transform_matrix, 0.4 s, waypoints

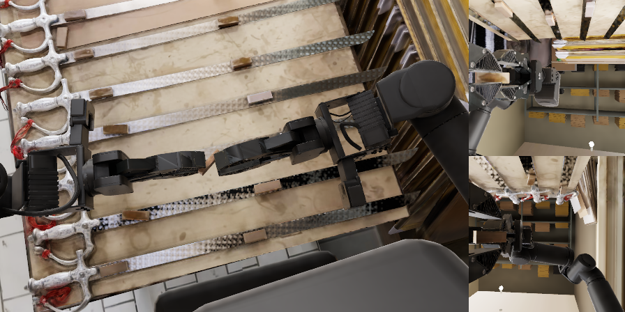R 305 18 151, -8 100 0, 0 0 100, 40. L 316 54 150, -7 -100 0, 1 0 100, 15. Camera 151 32 802, 24 -5 -97, -21 -98 0
right matrix: -0.997 0.003 -0.076 0.305 -0.076 0.003 0.997 0.018 0.003 1.000 -0.003 0.151; gripper: 0.040
left matrix: 0.998 0.005 -0.065 0.316 -0.065 0.000 -0.998 0.054 -0.005 1.000 0.001 0.150; gripper: 0.015

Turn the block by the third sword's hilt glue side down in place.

right matrix: -0.997 -0.002 -0.073 0.307 -0.073 0.004 0.997 0.018 -0.002 1.000 -0.005 0.152; gripper: 0.037
left matrix: 0.998 0.004 -0.065 0.317 -0.065 0.001 -0.998 0.054 -0.004 1.000 0.001 0.151; gripper: 0.000
